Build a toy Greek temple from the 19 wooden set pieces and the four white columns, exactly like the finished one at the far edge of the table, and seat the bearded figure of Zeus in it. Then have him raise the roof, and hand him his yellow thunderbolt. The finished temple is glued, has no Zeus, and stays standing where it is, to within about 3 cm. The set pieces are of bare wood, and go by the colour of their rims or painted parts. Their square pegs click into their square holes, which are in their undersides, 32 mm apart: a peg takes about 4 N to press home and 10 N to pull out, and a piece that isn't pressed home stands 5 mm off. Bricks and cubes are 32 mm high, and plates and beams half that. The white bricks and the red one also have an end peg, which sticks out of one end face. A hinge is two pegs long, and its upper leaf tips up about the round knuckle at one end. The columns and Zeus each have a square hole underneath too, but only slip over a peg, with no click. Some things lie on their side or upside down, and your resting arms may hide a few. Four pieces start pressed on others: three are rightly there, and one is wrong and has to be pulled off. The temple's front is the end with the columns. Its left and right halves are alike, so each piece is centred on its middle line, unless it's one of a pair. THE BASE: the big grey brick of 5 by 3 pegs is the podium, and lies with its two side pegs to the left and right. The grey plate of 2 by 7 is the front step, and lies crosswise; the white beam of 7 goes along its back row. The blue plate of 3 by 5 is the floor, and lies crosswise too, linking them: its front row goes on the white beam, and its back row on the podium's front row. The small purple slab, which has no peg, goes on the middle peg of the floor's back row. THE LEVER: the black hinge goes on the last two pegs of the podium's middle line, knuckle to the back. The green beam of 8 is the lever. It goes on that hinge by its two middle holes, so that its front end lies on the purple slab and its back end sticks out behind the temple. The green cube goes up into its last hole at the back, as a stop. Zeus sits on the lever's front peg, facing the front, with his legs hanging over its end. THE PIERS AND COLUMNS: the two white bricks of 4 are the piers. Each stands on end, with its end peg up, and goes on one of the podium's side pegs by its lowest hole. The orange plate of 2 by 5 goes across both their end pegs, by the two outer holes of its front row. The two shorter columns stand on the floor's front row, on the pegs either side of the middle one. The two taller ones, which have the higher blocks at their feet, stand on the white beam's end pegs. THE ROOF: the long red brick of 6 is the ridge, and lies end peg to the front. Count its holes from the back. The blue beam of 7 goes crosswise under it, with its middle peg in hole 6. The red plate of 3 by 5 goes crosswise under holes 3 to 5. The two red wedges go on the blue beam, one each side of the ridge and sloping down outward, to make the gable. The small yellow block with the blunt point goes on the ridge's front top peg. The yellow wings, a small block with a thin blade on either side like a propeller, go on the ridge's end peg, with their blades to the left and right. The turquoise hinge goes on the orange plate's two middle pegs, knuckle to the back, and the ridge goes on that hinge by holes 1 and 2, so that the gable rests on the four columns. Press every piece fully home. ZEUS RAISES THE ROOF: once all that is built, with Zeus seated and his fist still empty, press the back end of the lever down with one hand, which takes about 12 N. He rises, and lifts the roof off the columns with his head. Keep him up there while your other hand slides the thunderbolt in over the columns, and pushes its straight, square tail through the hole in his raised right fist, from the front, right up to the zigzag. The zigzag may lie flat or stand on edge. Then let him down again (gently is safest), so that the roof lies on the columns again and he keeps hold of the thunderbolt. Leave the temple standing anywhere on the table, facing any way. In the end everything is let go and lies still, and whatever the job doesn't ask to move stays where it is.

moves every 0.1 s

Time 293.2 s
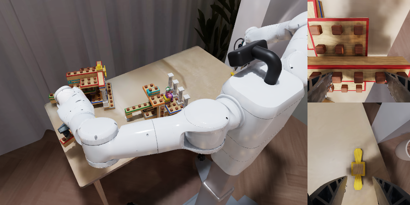C545 R637721543494597525597500524039e657610466 L411711413480596518434500425078e467626339

L498512502
L499510500e499496505
L500509499e499494505
L499507499
L499507500
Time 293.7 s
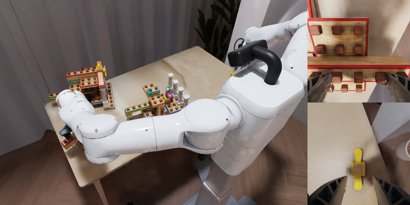C545 R637721543494597525597500524039e657610466 L411716414480596518434500425078e467625342

L499507500
L500507500
L500505499
hold
hold
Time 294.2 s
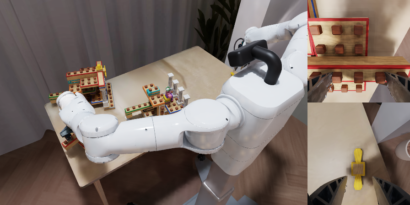C545 R637721543494597525597500524039e657610466 L411718414480596518434501425078e467626343

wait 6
L500506498
L501509497
L502511497
L503512496498500501490
L503511496
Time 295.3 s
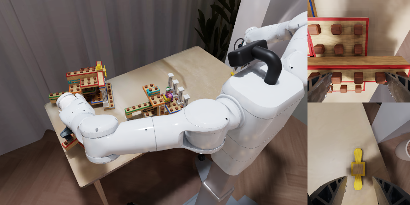C545 R637721543494597525597500524039e657610466 L410720414479596519435501424078e467626343

L500500500500500500490
L500500500500500500490
L496497502
hold
hold
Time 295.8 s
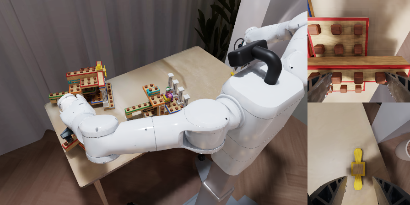C545 R637721543494597525597500524039e657610466 L410721414479596518435500424078e467626343

L500489500
L500479500
L500483502
L500493503
hold
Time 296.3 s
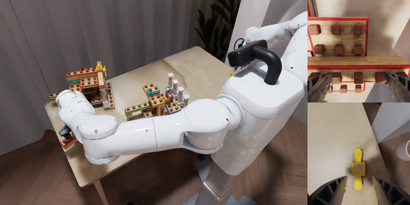C545 R637721543494597525597500524039e657610466 L410715414479596518435500424078e467625342

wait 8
L501503500499500500490
L502505499497499501490
L502505499
L502504500
L501503499
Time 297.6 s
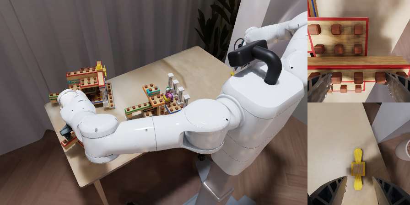C545 R637721543494597525597500524039e657610466 L411716414478596516436498424078e467625342

L501502499
L501502499
L501502499
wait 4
L500501500
L500502500
L501504500
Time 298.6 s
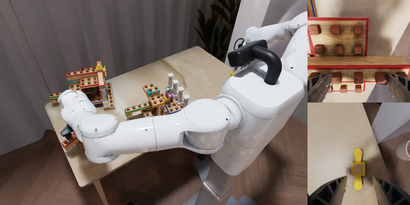C545 R637721543494597525597500524039e657610466 L411717414478596515436497424078e467625343

L500506500
L500507500
L499507500
L499506500
L499506500e499496506
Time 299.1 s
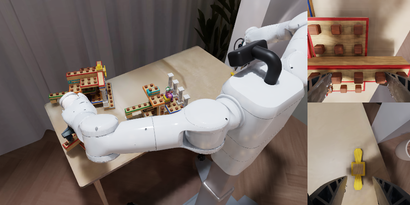C545 R637721543494597525597500524039e657610466 L411721414478596516436498424078e466626344

L499506500e499495506
L499504499
hold
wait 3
L500500501
L501501502
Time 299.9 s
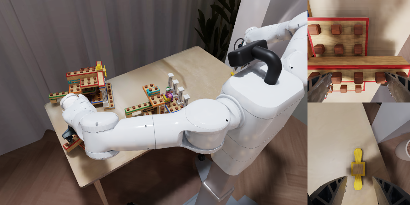C545 R637721543494597525597500524039e657610466 L411722414478596515435497424078e466625345

L501504501
L500507500
L500505499
L500502499
hold
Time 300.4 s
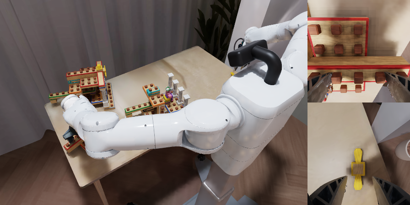C545 R637721543494597525597500524039e657610466 L411724414478596516436498424078e466626346

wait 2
L500503499
L501505498499500500490
L501506498
L501505497498500500490
L501506496
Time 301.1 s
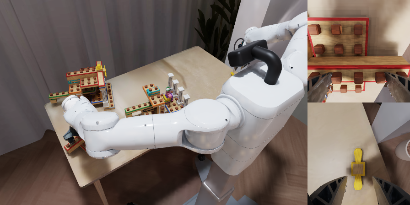C545 R637721543494597525597500524039e657610466 L412725414478596515435497424078e466626347

L502507495
L502508494
L502508494498501500490
L502508494e500498504
L500500500500500500490
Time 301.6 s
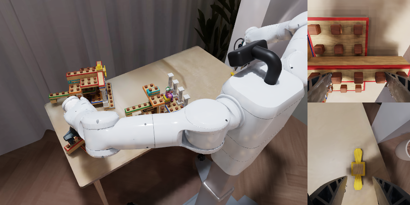C545 R637721543494597525597500524039e657610466 L411726414478596515435497424078e466626347

hold
hold
hold
R500500500500500500516 L501486500
R500500500500500500516 L501471500500501500490
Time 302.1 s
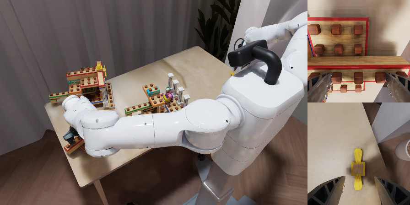C545 R637721543494597525597500524049e657610466 L412723413478597514435496424078e466624346

R500500500500500500509 L500472503
L503472506501502500490
L507468506
L506461509502503500490
L505474507502503500490
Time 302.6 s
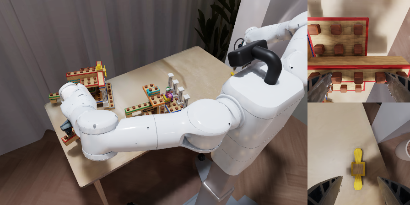C545 R637721543494597525597500524054e657610466 L414708414478596515433496426078e467619341

L506475507
L509469507501502500490
L509461511502504500490
L506475507e501487498
L508476508501502500490e501486499
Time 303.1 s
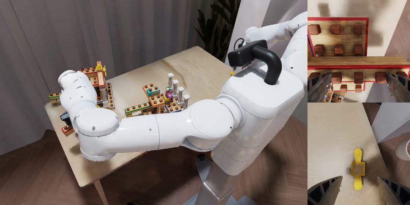C545 R637721543494597525597500524054e657610466 L417695417479596516430497429078e467615338

L512472507500503500490
L515465512501504500490
L509477507
L513480510501503501490
L520478513501503500490
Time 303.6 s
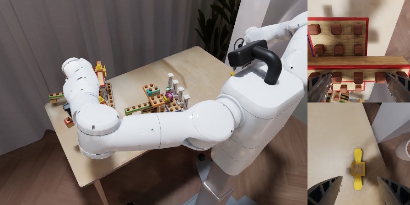C545 R637721543494597525597500524054e657610466 L423685419479596516428496431078e468611337

L526474518501504500490
L515483511500503501490e502486503
L518488512501503500490e502487504
L524489514501503500490
L531487519501505500490
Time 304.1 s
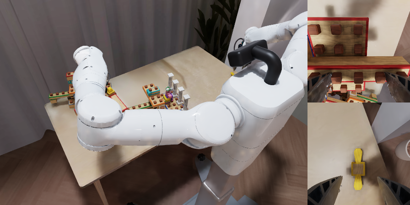C545 R637721543494597525597500524054e657609466 L436676427481596519423497436078e469605339

Re496496501 L519491512
Re496496501 L519494513500502500490
L526496516500503500490
L534495521501505500490
L520496513
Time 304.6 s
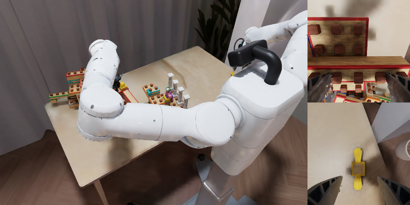C545 R637721543494597525597499524054e656609466 L448674434482596519420497440078e469601344

L520496514501503501490
L526497517501503501490
L535497520500505500490
L521497513
L520497513501503500490
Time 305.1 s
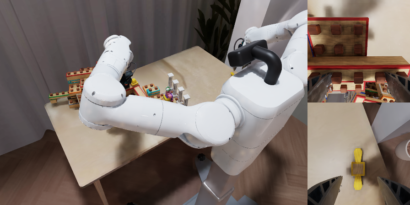C545 R637721543494597525597500524054e656609466 L459674441482596520417496444078e470598350

L526498517501503500490
L534498520501504499490
L521498513
L520498513500503500490
L527498517500503500490
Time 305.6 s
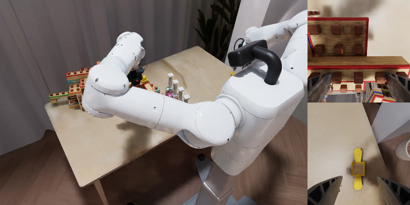C545 R637721543494597525597500524054e656609466 L472674448483596521415497447078e472595358

L534497521501504500490
L520497513
L521498512501503500490
L527498516501503500490
L534497520500504500490
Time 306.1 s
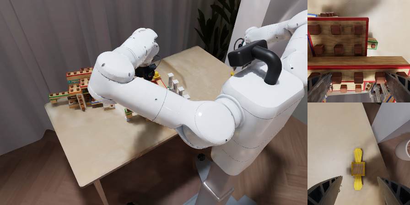C545 R637721543494597525597500524054e656609466 L486674456484596522412496452078e475593367

L520497513
L519497514501502500490
L526497517501502500490
L534496520501504499490e509502523
L520497514e504504514
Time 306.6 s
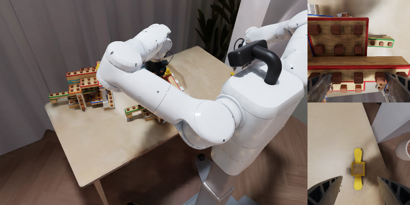C545 R637721543494597525597500524054e656609466 L498674463485596523410496456078e479592377

L520496514501502499490
L525495516
L529494517501503500490
L521495514
L513502510
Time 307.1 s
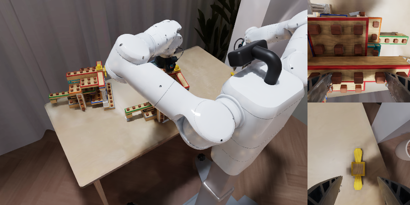C545 R637721543494597525597500524054e656609466 L509673469486596523409496459078e484591385

L508509507501501499490
L507510505e499510506
L505508504
L505505504
L504504504501501500490
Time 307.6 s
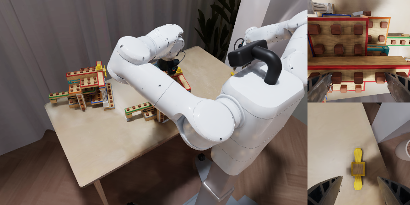C545 R637721543494597525597500524054e656609466 L511678471486596523408497460078e484595388

L504504504
L504504504
L504504504
L502502503
L501500502
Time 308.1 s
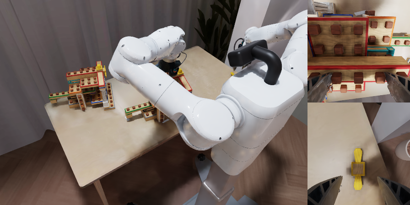C545 R637721543494597525597500524054e656609466 L513680472487596524408497460078e485596390

L500499502
L500499502
L500498502
L500498502
L500498501
L501499501
hold
L500502500500501500490
L500506499500502500490
L500508497
L500508496499501499490
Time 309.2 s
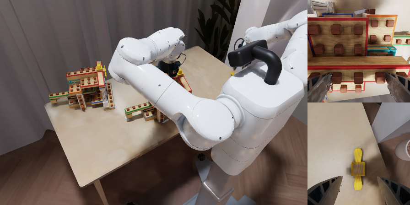C545 R637721543494597525597500524054e656609466 L513681472487596525407498462078e484596390

L500508498
L499508498
L499507498
L500504499
L500503499
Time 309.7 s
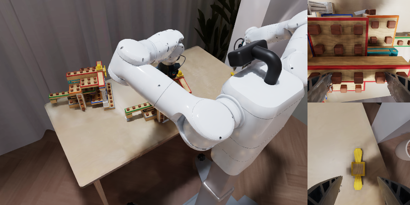C545 R637721543494597525597500524054e656609466 L513683472488596525407498463078e484598390

L500503499
L500502499
L500502499
L500503498
L500502498
L500502499
L500501498
L500501498
L498501498
L497501498
hold
L499499500
L501499498
L503499497
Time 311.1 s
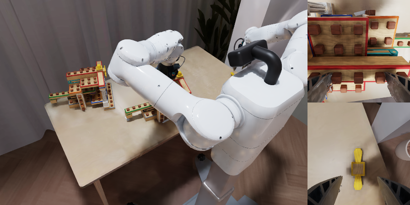C545 R637721543494597525597500524054e656609466 L513684471488596524407498462078e483598389

L503499498
L503499499
L501500501
L500500502
hold
hold
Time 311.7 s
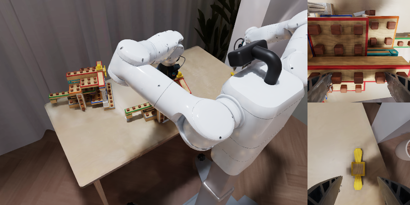C545 R637721543494597525597500524054e656609466 L513684471488596524407498462078e484598390

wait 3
L501502500499499500490
L501505498
L501505498
L501505497
L501507497499500499490
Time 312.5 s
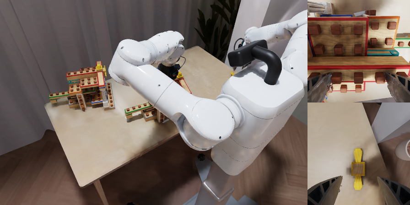C545 R637721543494597525597500524054e656609466 L513685471487596524408497462078e484598390

L502508496
L502509495
L503509495498500499490
L503510494497500498490
L503509495
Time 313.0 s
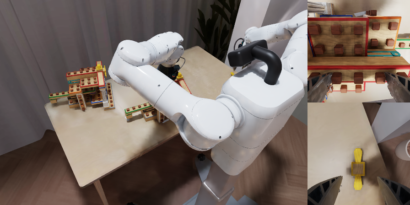C545 R637721543494597525597500524054e656609466 L513686471488596523408498461078e484599390

L503508495
L500500500500500500490
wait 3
R500512499
R501522498500499501500
R502520495
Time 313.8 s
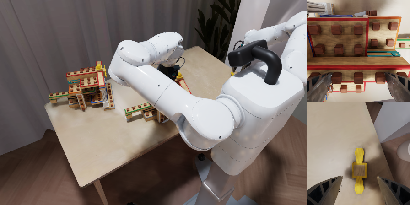C545 R637726543493597525597501524054e654610467 L513686471488597523408498461078e484599390

R502516498
R499514502
R500514501
R501509500
R500507500
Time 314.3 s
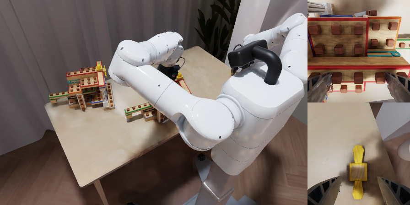C545 R637731543493597525597500524054e651613469 L513686471488597523408498461078e484599390

R499507501
R499508500
R500508500
R500508500
R500508501
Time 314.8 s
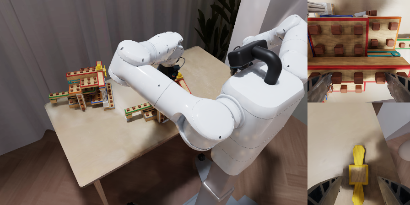C545 R637734544493597525597500524054e650615471 L513686471488597523408498461078e484599390

R500505500
Re503503499
hold
hold
hold
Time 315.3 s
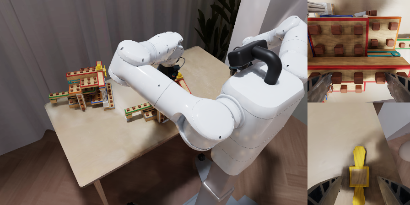C545 R637735544493596525597500524054e650616471 L513686471488597523408498461078e484599390

hold
hold
hold
R500500500500500500460 L500501499500500500514
R500500500500500500460 L500501499500500500510
R500500500500500500460 L500501499500500500508
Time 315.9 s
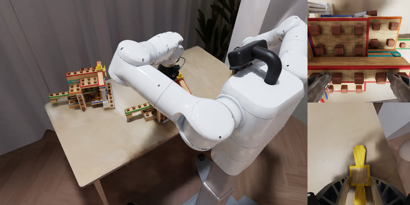C545 R637736544493597525597500524030e650616471 L513686471488597523408498462086e484599390

R500500500500500500471
R500500500500500500471
R500500500500500500471
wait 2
L500497499
L501494499
R499485500500500501490 L501491500499499500500
R498470499500500503490 L501489501
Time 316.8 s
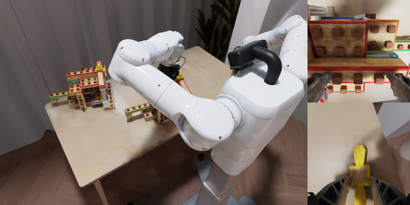C545 R637732543493597524597501525030e652615469 L513685470488597522408498461086e484598390

R497475503 L501491502
R487480496499500506490 L501493502
R480479487497499509490 L501493501
R477475488497499511490 L501491501
R474477487497499512490 L501491501500500499500
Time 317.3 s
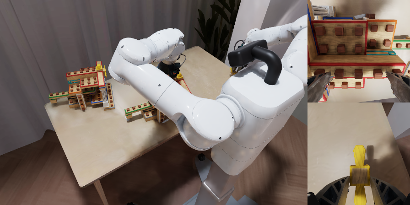C545 R629721538480596520596515525030e660612464 L514682470488597522408498461086e484597390

R472480485497499513490e520505485 L502492502499499498500
R473483484497499512490e518508487 L501493503
R470483485497499513490 L501493503499498499500
R468482485496499514490 L502493503
R474486486497499512490 L502493504499498499500
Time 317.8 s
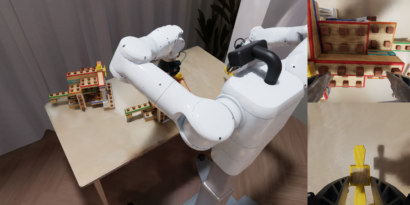C545 R616714529459590513589537525030e668615458 L514681470490598518409498458086e485596391

R474486486497499512490 L503493503498498499500
R471485483496499514490 L502493503499498499500
R475486487497499511490 L502494503499498499500
R476487487497499511490 L502494503499498498500
R471484484496499514490 L503493504499498498500
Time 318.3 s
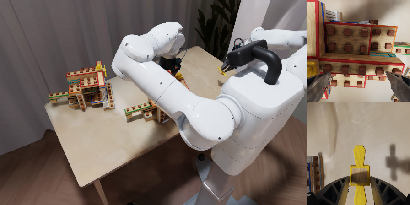C545 R604708522443582507580555523030e672618454 L515679471492599515411499455086e487595392

R478488486497500512490 L502494503
R477488487497499511490 L503494503499498499500
R472485484496499514490 L503494503498498498500
R479490486497499510490 L503495505499499499500
R480491486496499511490 L503496504499498499500
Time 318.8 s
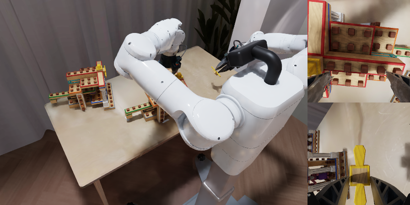C545 R591701514425566501564574520030e674622452 L516678471493599511412499452086e489595394

R473486484495499514490 L504496503498497498500
R480492485496499509490 L502496504498498498500
R480493484496499509490 L503496504499498499500e508493504
R474488482496499513490 L504495503499498499500e509491504
R480492484496499510490 L501495503499498499500
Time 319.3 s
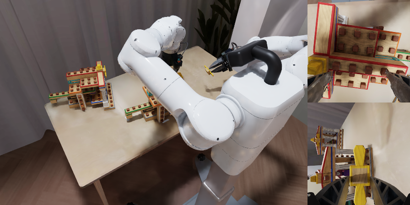C545 R579695506412548495547587515030e673620453 L518677472496600507414500449086e492594396

R480493484496499510490 L501497503499498499500
R475489482496499512490 L502499503498498499500
R478493482496498510490e494499507 L502500503
R478492482496499510490 L501500503499499499500e507495504
R474489482496499512490 L502501502499498499500e508494504
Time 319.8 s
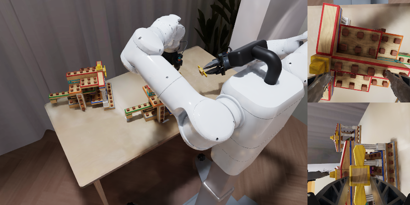C545 R567689498404528492527596509030e669619457 L519677473498600504416500446086e494593398

R475490481496498511490 L501500503499498499500
R475493481496498509490 L501500503
R474492482496499510490 L501500503499499499500
R475492482496499509490 L502501502
R484497487497499506490 L502500502499499500500
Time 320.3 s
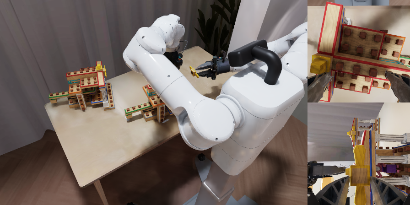C545 R555684490401511489511599504030e662618463 L520678473499600502417500445086e495593399

R487502490498499505490 L501500501e507495503
R488507493499500504490 L501500502500499499500e507494502
R489509494499500503490 L500499502
R491507495499500503490 L500499502
R493505496 L501498502500499500500
